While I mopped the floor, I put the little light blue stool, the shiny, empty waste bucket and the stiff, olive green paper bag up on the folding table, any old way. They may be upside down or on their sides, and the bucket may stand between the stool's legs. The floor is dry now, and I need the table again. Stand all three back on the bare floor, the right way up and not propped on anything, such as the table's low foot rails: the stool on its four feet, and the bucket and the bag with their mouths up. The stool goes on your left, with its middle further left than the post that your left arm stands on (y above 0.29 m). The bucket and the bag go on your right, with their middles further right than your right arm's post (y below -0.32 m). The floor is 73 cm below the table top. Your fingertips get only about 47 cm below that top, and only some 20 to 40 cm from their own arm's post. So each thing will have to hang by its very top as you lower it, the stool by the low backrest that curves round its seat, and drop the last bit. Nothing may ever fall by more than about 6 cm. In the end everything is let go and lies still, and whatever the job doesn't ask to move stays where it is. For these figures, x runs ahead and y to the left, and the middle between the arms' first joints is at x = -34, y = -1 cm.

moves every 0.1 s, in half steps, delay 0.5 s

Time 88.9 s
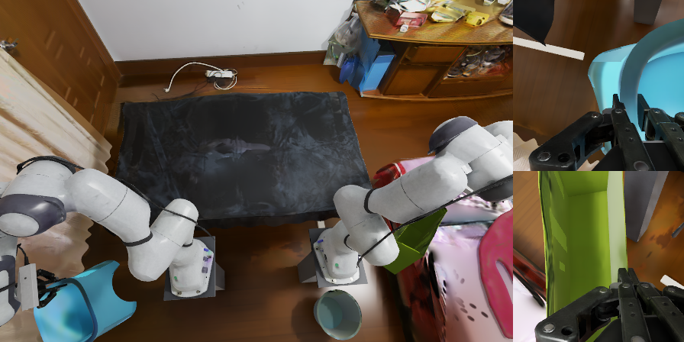C563 R681767342463580454434512574002e630633326 L313770267530591530532520407017e372639306

R504542470512528499498 L505608482484494493490
R504544470512530499498 L507612482484492493490
R504552466514534497498 L509622487484488493490
R504538472512528499498 L513608485486492493490
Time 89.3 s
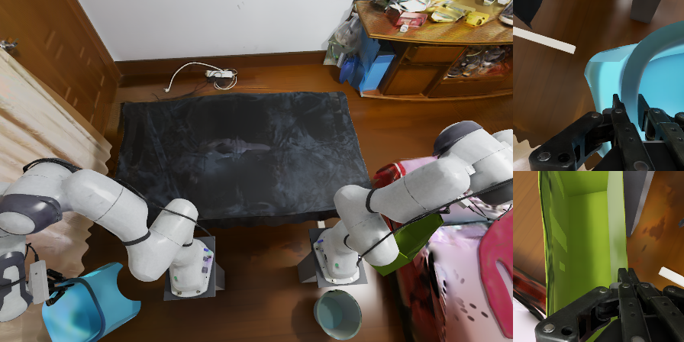C563 R681777336457582462445510583002e635636325 L312782268530592526539512409017e367646308

R506542470512530497498 L517614485486492493490
R506546470512530497498 L519616485486490493490
R508554467512532495498 L521624487486488493490
R508540473510528495498 L521608485488490493490
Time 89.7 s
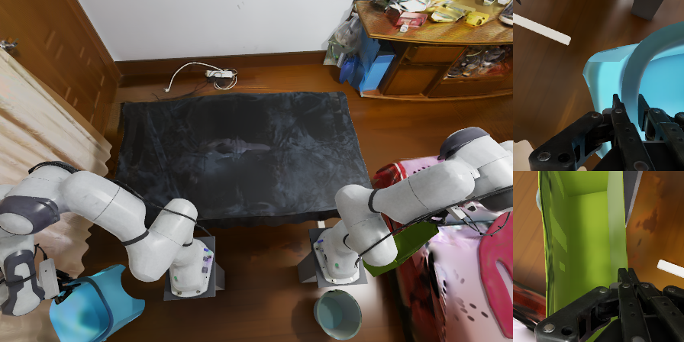C563 R681787330453583470455507589002e639640322 L311793269529593523547507412017e362652310

R506544470510528495498 L525612486490490493490e466582498
R506546470510530495498 L529616486490488493490e468584496
R504554468513532493498 L531624488490486493490
R506540472511526493498 L533608488492490493490
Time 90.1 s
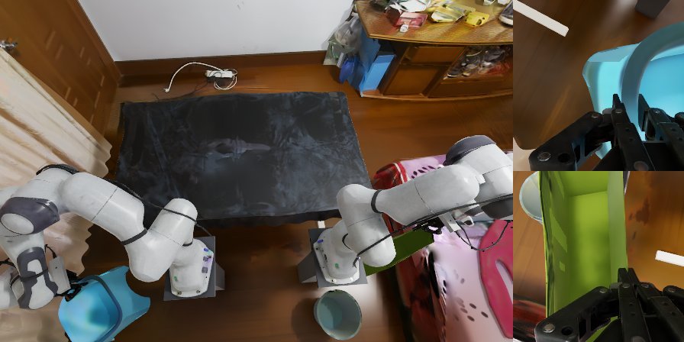C563 R681797324451585479466505594002e644645319 L312805271528594521554503416017e359660312

R504544470511526493498e518522477 L537614489490490493490
R502548468511528491498 L539618493490488493490
R502554466511530491498 L542626495490484493490
R504542472509524491498 L543610493492488493490
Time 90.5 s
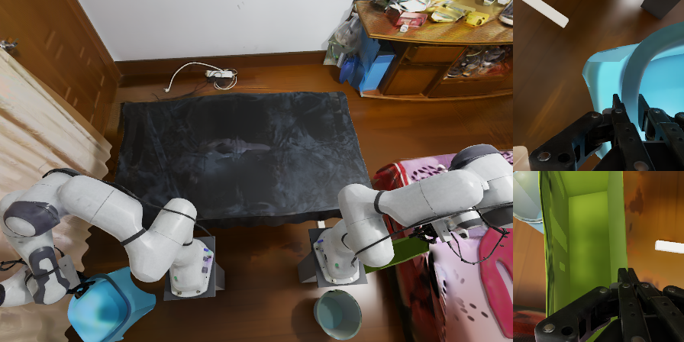C563 R680806319451586486477503597002e648650316 L312815272527594520561499421017e356666312

R504546468509526491498 L547614493492488493490
R506550468509528489498 L549618494494486494490
R506556466511530489498 L552624496494484494490
R508544475511526491498 L553610494494488494490
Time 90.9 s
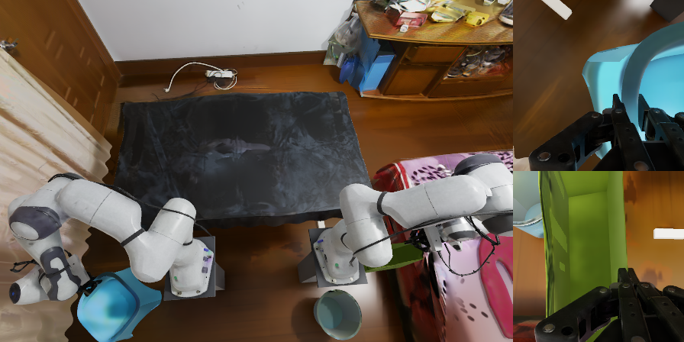C563 R678818313453588495491501600002e653656312 L313828274525595520569497428017e353675312

R506548474511526489498 L557614494494488494490
R510554477509528489498 L560618496494486494490e491590481
R512562475509532487498 L562624500496482494490e494594477
R515550481509526489498 L560610498496486494490
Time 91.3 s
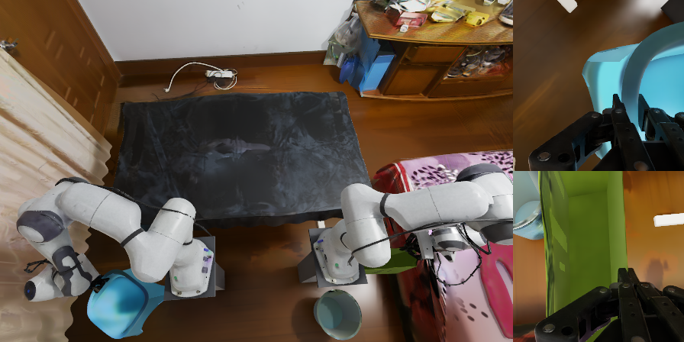C563 R677827309456590500502500600002e656662309 L315838277524595520575495434017e352682312

R518556479509528489498 L564612499498486494490
R522562478507530486498 L568616501498484494490
R522570476507532486498 L572624505498482494490
R524556480507526488498 L570610503499486492490
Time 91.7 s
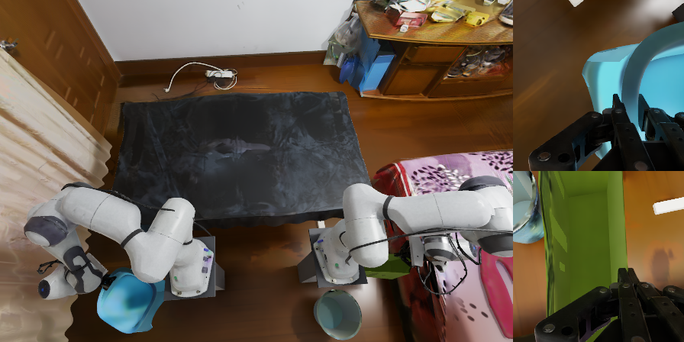C563 R673838303460591507515499599002e659670302 L318851279522595521582494444017e350691311

R524562480505526490498 L574614503499486492490
R528568480505526490498 L576616504499486492490e510594469
R528576478503528488498 L580624508498482494490e515600465
R529562482505524490498 L576608506500486494490
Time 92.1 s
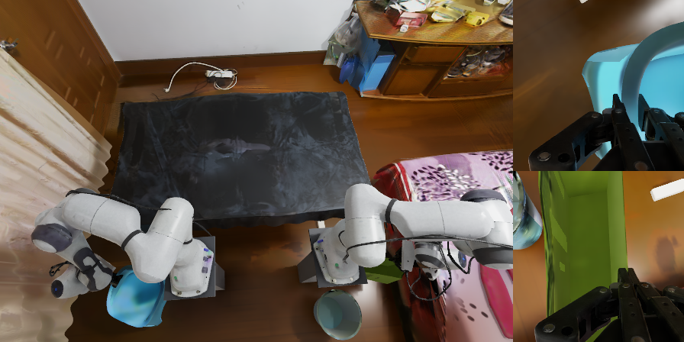C563 R671848299465593513528497596002e661678295 L320862282519595524588494453017e350699309

R529568482503522492498 L578612510501486492490
R531572482503522492498 L577616512501484492490
R536580481501524492498 L579624518501482492490e532608470
R537566485500520494498 L577610516500486494490e530596470
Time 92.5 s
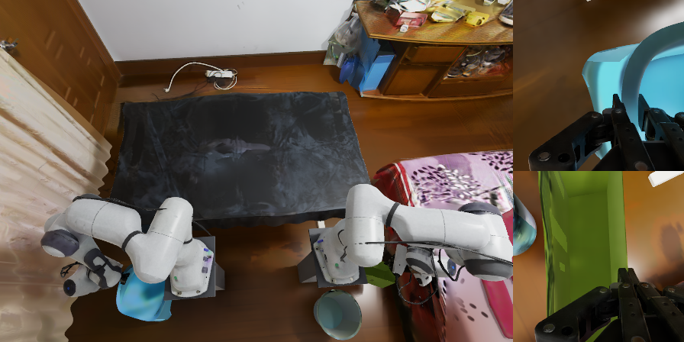C563 R669858296469594516537497593002e662687290 L323871285518595525592493461017e350707307

R535572487500520494498 L574588507502492494490
R535576485500520496498 L568562497502498494490
R535580485498522496498 L561544490500502494490
R533568482498520496498 L561534492501504492490
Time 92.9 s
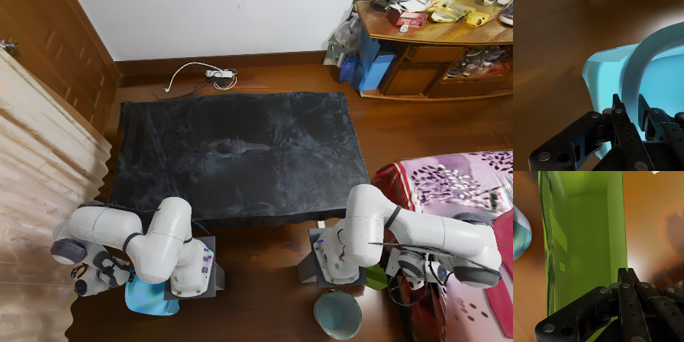C563 R667871294472594518546496589002e661700285 L326884288516595527596492471017e352717303

R534562480498516498498 L563534495501504492490
R534552478498514498498 L568534497501506492490e507522482
R536542477498512498498 L566532497501506492490e507522480
R536534479498512500498 L550524496500506494490
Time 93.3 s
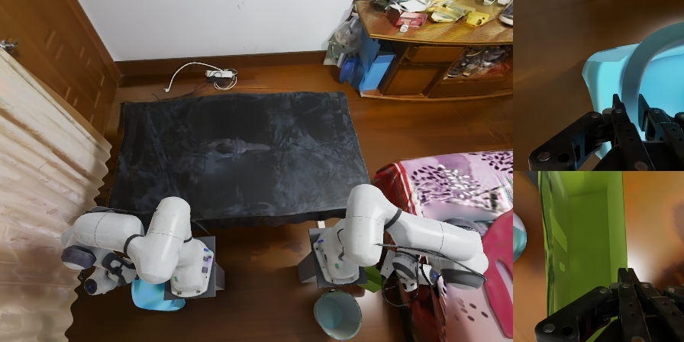C563 R667882293474595519551497586002e659711285 L328892290513595529597493478017e354725301

R534528480500510500498 L526510496
R527524484500508502498 L502498496
R523522486500508502498e493528518 L490494499
R521522487498506502498 L490492501
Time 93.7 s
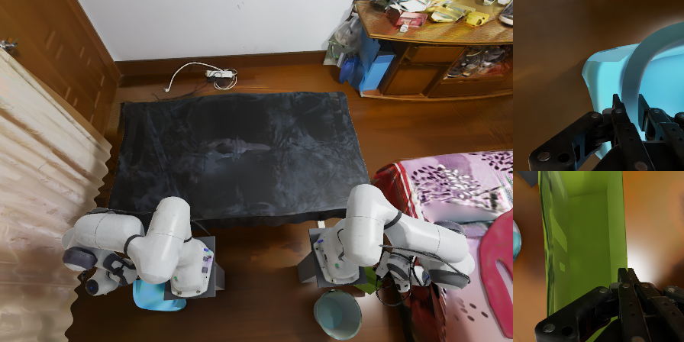C563 R667892292475595519556498583002e657721285 L329893290514595529597493478017e354726300

R521520487 L492492501
R523512490498504498498 L494494502e495492486
R521504491 L496494502e495492486
R517502491 L496494502
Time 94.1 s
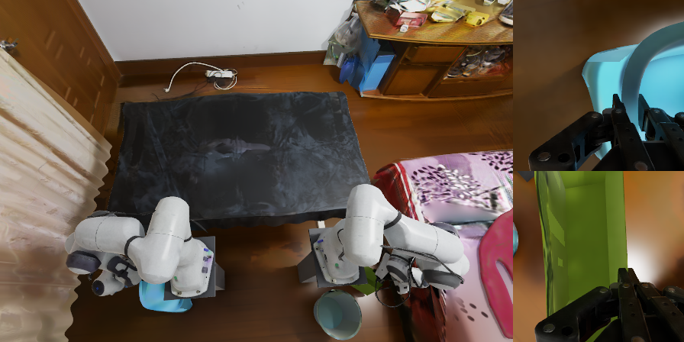C563 R669897291476595519559499581002e655727286 L337897289517594528597489477017e355729298

R517500491 L498494500
R519498491 L500494502
R521496489 L504494504
R519496491 L506496504
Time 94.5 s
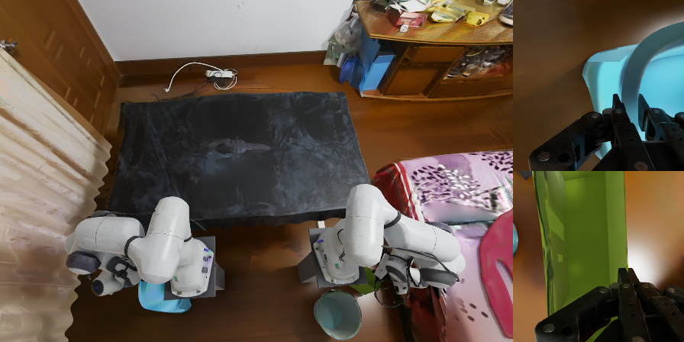C563 R669900290476595518559500581002e654730287 L336897289517595528596490475017e355728297

R517496493 L508498503
R512496497 L508498503
R506496498 L508498501
L506498500
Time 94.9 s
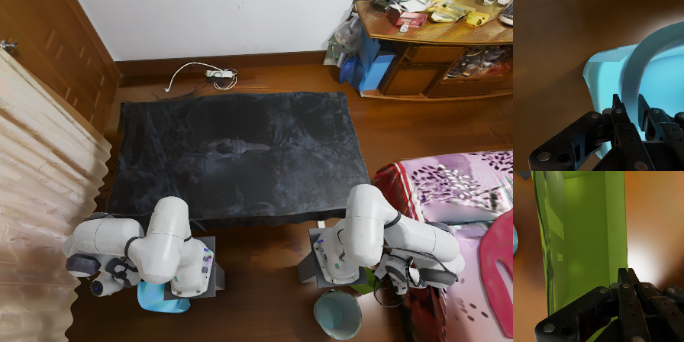C563 R669900290476595518560500580002e654730287 L335896289516595528597491475017e355728296

L504498498
hold
hold
hold
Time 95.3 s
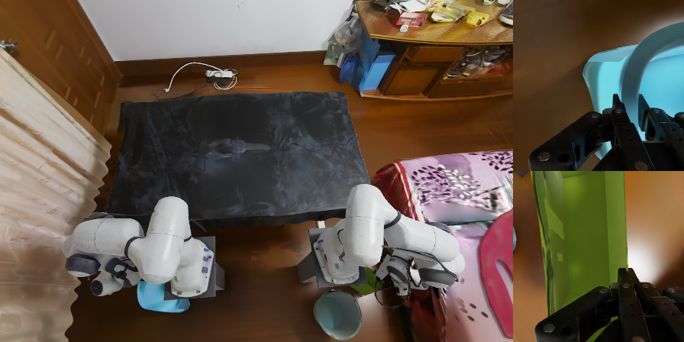C563 R671900289477596519562500578002e654730287 L335896289516594529596491475017e355728296

hold
hold
hold
hold
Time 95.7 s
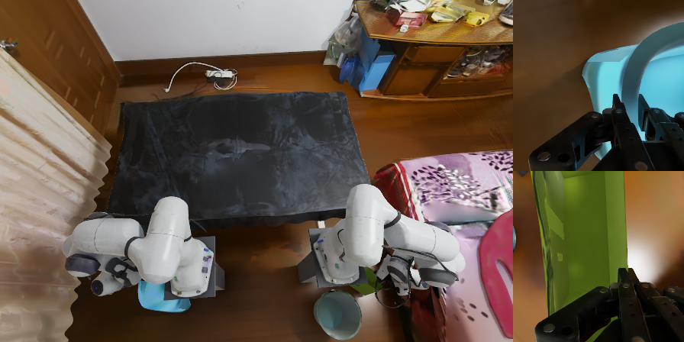C563 R671900289477595519561499579002e654730288 L336896290517594529596490475017e355727296

R500494502502500506498
R500490502505500510498
R502486500507500513498
R506482498509502513498
R506484498505502508498
R504488498504502506498
R502492498
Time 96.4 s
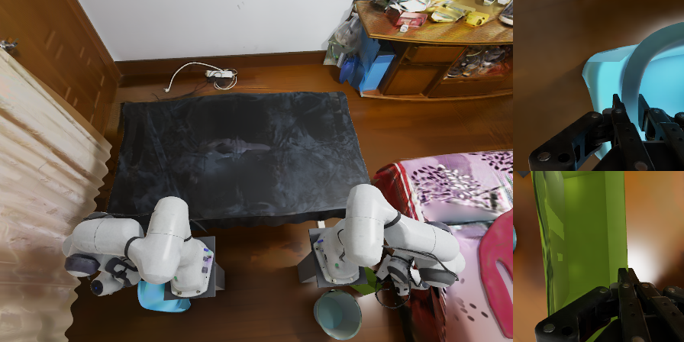C563 R671900289475595519561500579002e654730288 L335896290517594529596490476017e355727296

R500494498
R500496498
R502496498
R502496498
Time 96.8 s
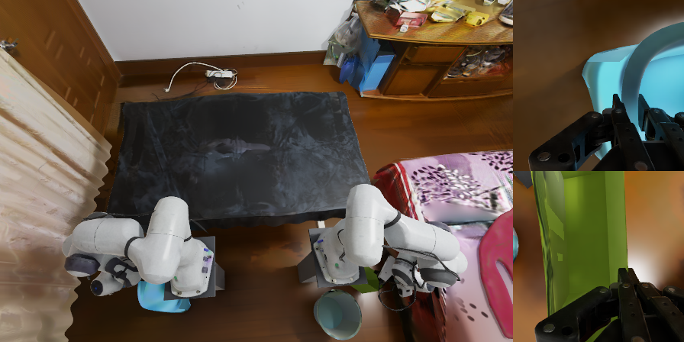C563 R671899289470593523560499580002e654730288 L335896289517594528597490476017e355727296

R502496498
R500496498
hold
hold
hold
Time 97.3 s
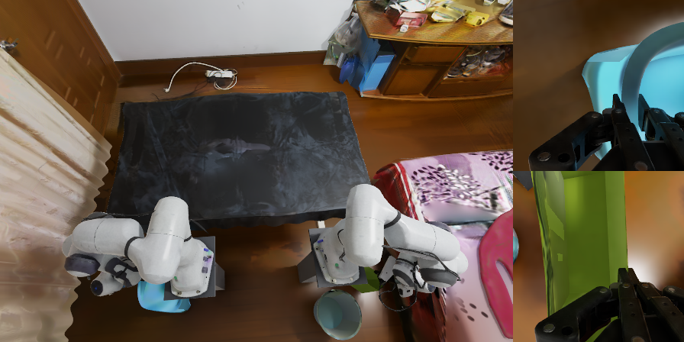C563 R671898289470592524560499580002e654730288 L335896289517594528597490476017e355727296

hold
hold
hold
hold
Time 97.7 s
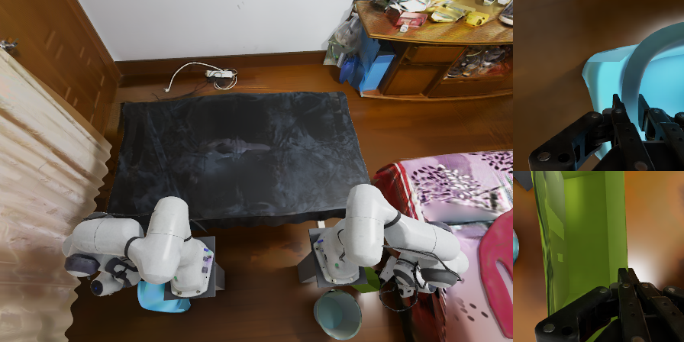C563 R671898289470592524561500579002e654729287 L335896289517594528597490476017e355727296

hold
hold
hold
R498500504500500500540 L500502502500500500540
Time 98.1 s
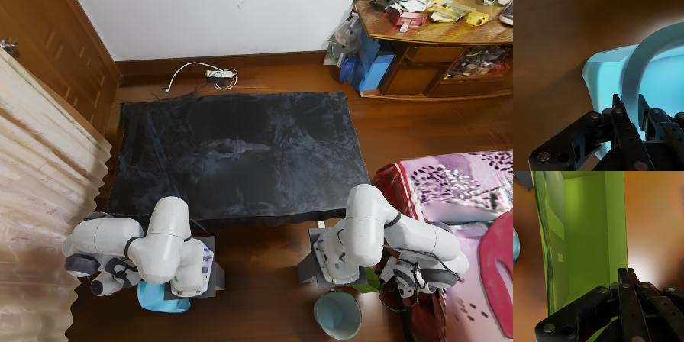C563 R671898289469592523561500579002e654729287 L335896289517594528597490476017e355727296

R500500504500500500540 L500502502500500500540
R500500504500500500540 L500502502500500500540
R502500502500500500530 L502502502500500500537
R502500502500500500517 L502502500500500500525
L502502500500500500513
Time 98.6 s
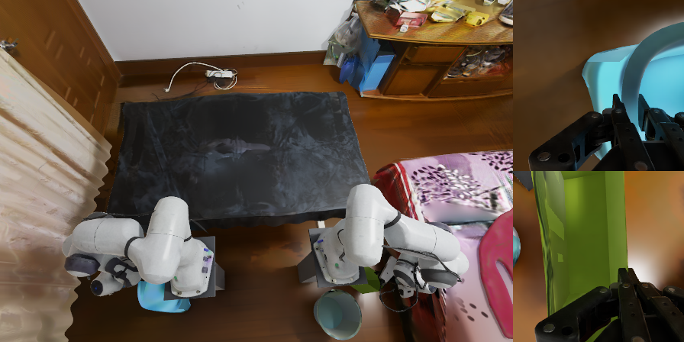C563 R671898289469592523561500579002e654729287 L335896289517594528597490476017e355727296

hold
hold
hold
hold
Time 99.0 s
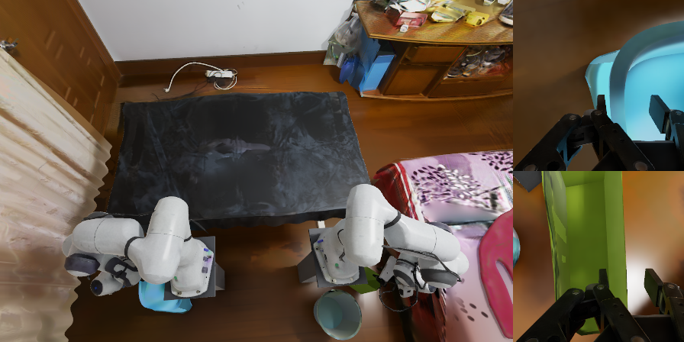C563 R671898289469592524561500579043e654729287 L335896289517594528597490476054e355727296

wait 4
R500456500 L500458500
R500410500 L500412500
R500412500 L500414500
R498428500 L498426500
R494458500 L500452502
R490484499 L504476502
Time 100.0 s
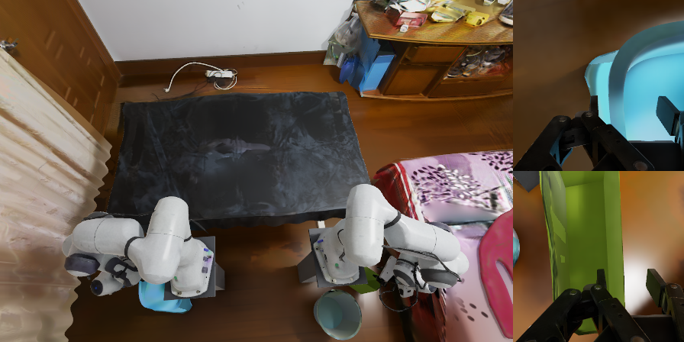C563 R671898289469592524561500579046e654728287 L336896289517594528597490476062e354726296

R490500499 L504492502
R494506498 L502502504
R500506498 L496506504
R504504498 L494506502
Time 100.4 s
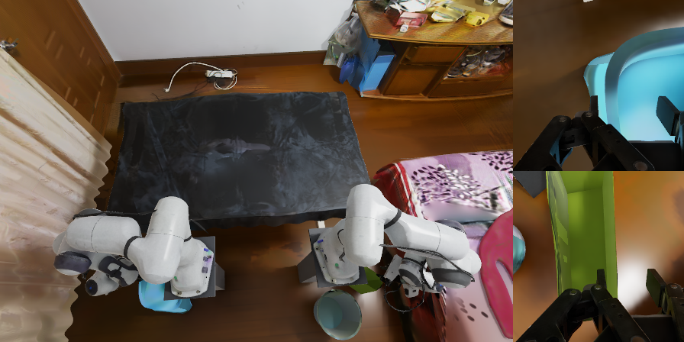C563 R672888289468592524561501579046e658719286 L335887289518594528596489476062e352719296

R506504498 L492506499
R506502498 L492506497
R504502500 L492506497
R504502500 L492506497
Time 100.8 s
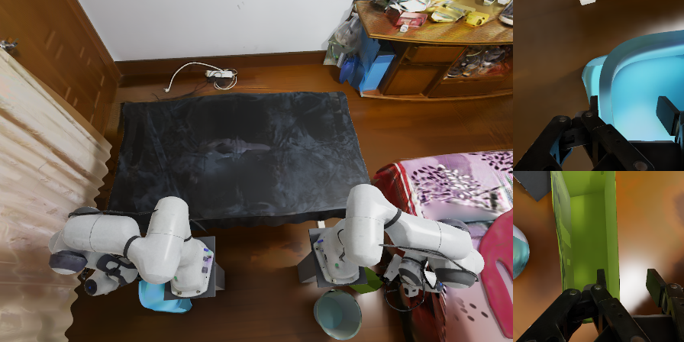C563 R670886289468592523561501579046e658717286 L336884289518594528596489476062e351715297

L494506498
L496506498
L498506498
L500506498
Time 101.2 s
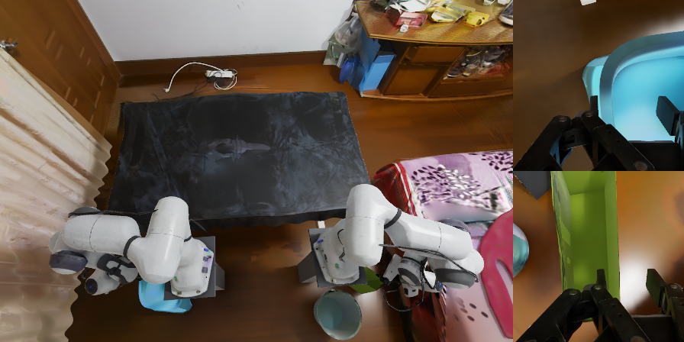C563 R671886289469592523561501579046e658717286 L336884290517594528596489476062e351715297

L502506500
L502506502
L502506502
L502504502
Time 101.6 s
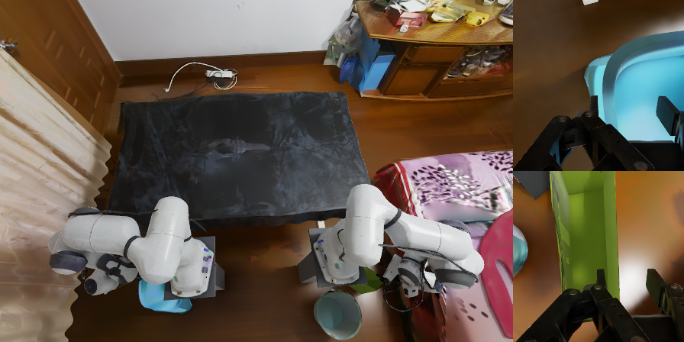C563 R671886289469592524561500579046e658717286 L335884289517595528597490476062e351715296

L502502502
hold
hold
hold
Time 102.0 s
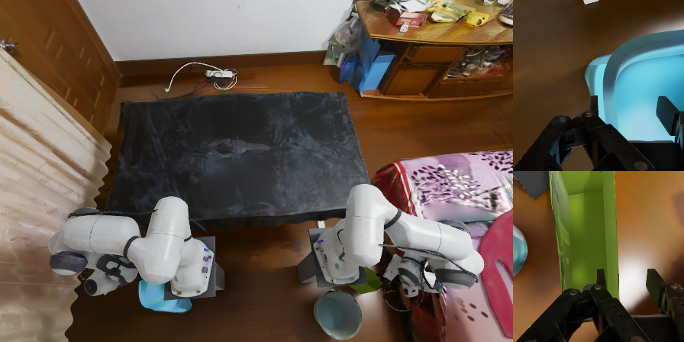C563 R671886289469592524561500579046e658717286 L335884289517595528597490476062e351715296

hold
hold
hold
hold
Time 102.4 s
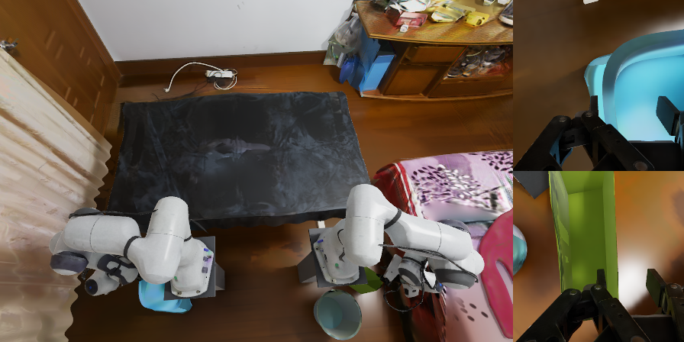C563 R671886289469592524561500579046e658717286 L335885289517595528597490476062e351716296

hold
hold
hold
hold
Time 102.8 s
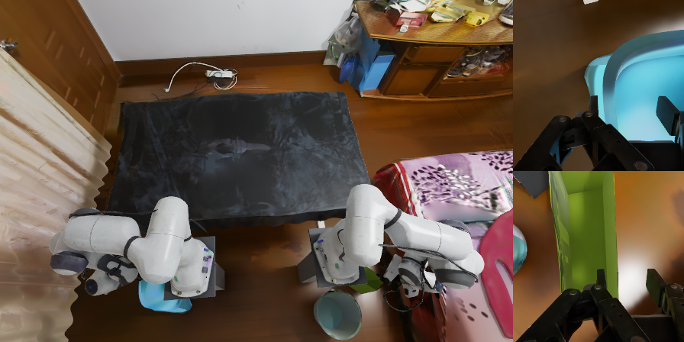C563 R671886289469592524561500579046e658717286 L335885289517595528597490476062e351716296

hold
hold
hold
hold
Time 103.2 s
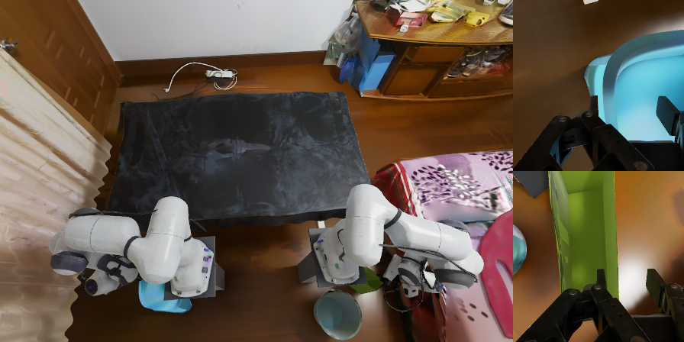C563 R671887289469592524561500579046e658717286 L335885289517595528597490476062e351716296

done
